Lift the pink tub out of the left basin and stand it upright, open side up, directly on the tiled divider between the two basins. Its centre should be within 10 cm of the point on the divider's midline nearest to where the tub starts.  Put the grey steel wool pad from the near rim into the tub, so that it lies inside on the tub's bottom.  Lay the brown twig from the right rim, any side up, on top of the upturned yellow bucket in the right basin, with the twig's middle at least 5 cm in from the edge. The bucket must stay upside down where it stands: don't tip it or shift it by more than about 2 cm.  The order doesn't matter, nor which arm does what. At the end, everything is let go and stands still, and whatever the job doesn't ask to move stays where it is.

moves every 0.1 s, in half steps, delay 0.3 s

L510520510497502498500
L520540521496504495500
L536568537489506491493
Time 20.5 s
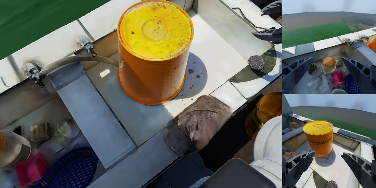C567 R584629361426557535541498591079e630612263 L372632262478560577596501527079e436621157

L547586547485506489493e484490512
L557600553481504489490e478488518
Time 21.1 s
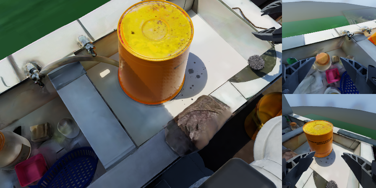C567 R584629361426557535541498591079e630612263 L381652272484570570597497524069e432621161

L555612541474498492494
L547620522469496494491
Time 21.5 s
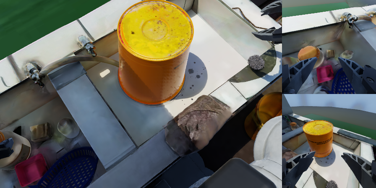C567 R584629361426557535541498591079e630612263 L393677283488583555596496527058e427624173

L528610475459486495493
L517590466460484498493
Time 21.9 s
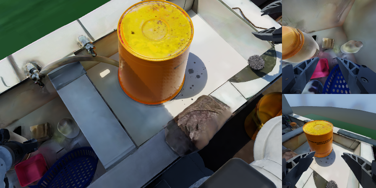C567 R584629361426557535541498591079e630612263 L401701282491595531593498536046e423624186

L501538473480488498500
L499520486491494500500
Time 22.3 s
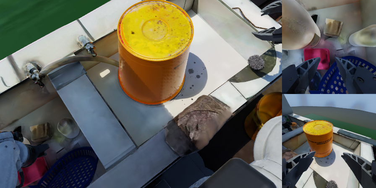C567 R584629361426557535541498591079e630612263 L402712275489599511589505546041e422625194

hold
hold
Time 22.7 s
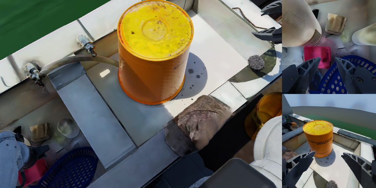C567 R584629361426557535541498591079e630612263 L402714274489599508588506547040e421624195

L513534498495500509500
L516552496494500510500
L513556494493500512500e505508528
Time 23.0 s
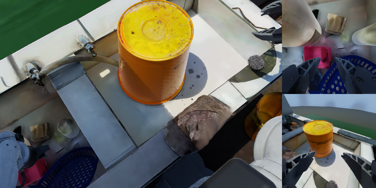C567 R584629361426557535541498591079e630612263 L402714274488599508588507547040e421624196

L504556493491500511492e502504533
L493548496491502511492
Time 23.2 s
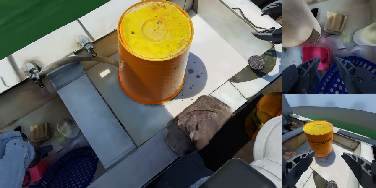C567 R584629361426557535541498591079e630612263 L403719275484598506588511547040e422626198

L488542500496500507491
L491540500499500502495
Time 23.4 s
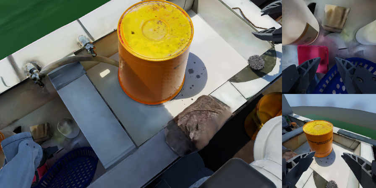C567 R584629361426557535541498591079e630612263 L404725274480598504587516547037e423627200

L494526494
L499512495e498496508
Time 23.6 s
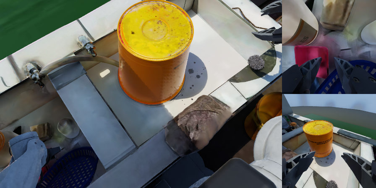C567 R584629361426557535541498591079e630612263 L403728274477597503587519546031e424628203

L501504498e496494507
hold
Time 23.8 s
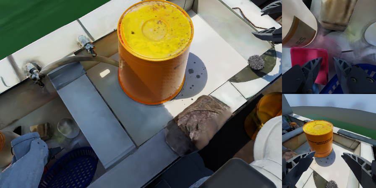C567 R584629361426557535541498591079e630612263 L402731274477597503587519546029e424628204

hold
hold
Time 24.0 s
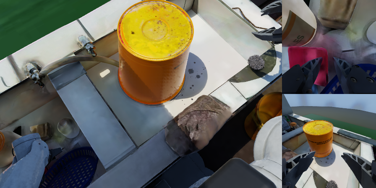C567 R584629361426557535541498591079e630612263 L403732274477597502587519546029e424628205

L497500498499498502471
L498500499499498502471
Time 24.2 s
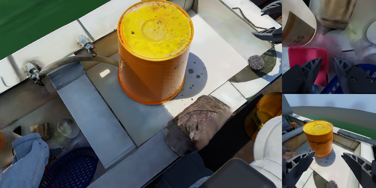C567 R584629361426557535541498591079e630612263 L403732274477597502587519546029e424628205

L500500500500500500485
hold
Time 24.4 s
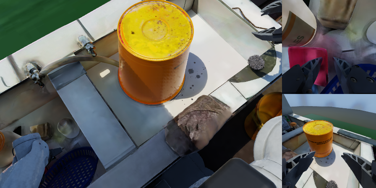C567 R584629361426557535541498591079e630612263 L402732274477597502586520546015e424628205

hold
hold
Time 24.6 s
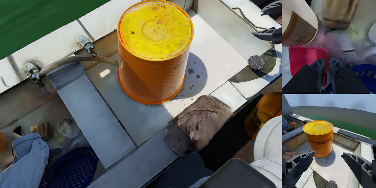C567 R584629361426557535541498591079e630612263 L402732273476597502586520547003e424628205

L494498499498496499497
L485496494498490499497
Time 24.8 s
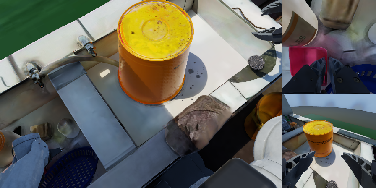C567 R584629361426557535541498591079e630612263 L402732274476597502586520547003e424628205

L480488491500488500497
L482480492500490500497
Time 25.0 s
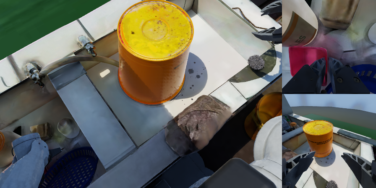C567 R584629361426557535541498591079e630612263 L402731274477597501586520548003e424628205

L491450495
L503424499502502501497e474458473
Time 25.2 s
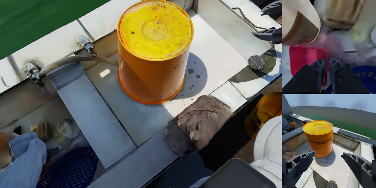C567 R584629361426557535541498591079e630612263 L400731273477597500584520550003e424628205

L516406509503510502497e470450471
L525404509502516501497
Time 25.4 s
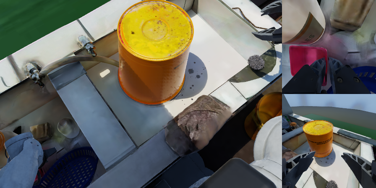C567 R584629361426557535541498591079e630612263 L399728271477597499582520553003e423626204

L553398521500528500497
L568392530502536501497
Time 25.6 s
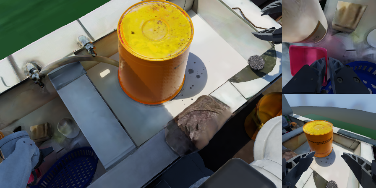C567 R584629361426557535541498591079e630612263 L400718271477597500583520552003e420621200

L583390540504538500497
L580390537503534502497
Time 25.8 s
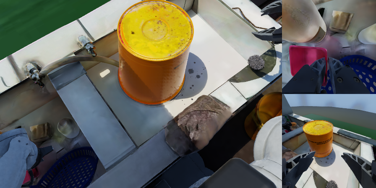C567 R584629361426557535541498591079e630612263 L403711271477597500586520547003e418618198

L587396538502538501497e480444530
L590400540502542501497e481438542
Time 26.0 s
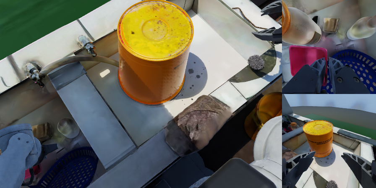C567 R584629361426557535541498591079e630612263 L411700274478597503591520536003e417615197

L585414537501548505497
L585426537502552504497
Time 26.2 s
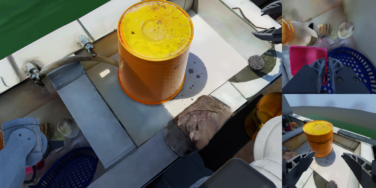C567 R584629361426557535541498591079e630612263 L422687278479598507596519522003e415609200

L583442532502552501497
L569446528501550505497
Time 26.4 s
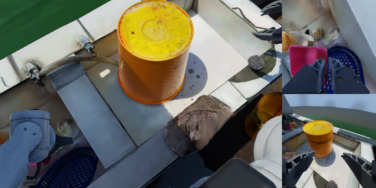C567 R584629361426557535541498591079e630612263 L430678282479597511598520506003e413603204

L568452525501550505497
L574454528500552504497e523384564
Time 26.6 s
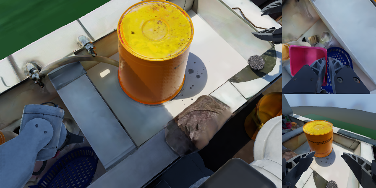C567 R584629361426557535541498591079e630612263 L440672286483597515598519488003e412595209

L573468526500552504497e531404564
L567480527501550505497
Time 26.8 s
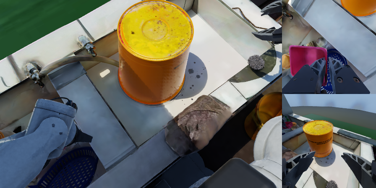C567 R584629361426557535541498591079e630612263 L448667288486597519594519472003e413583215

L561512519500546504497
L554536515499546502497e520500546
